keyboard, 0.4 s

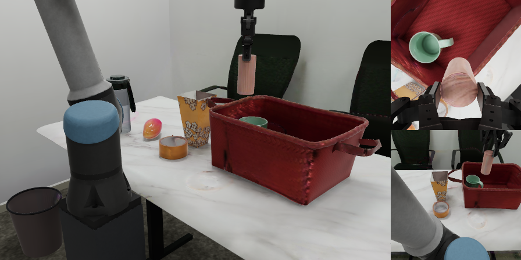R 132 134 937, -1 100 0, -14 0 -99, 43. Camera 470, 0 35 94, 100 0 0

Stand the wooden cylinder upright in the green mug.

> d26 f34 w54 e9 x40
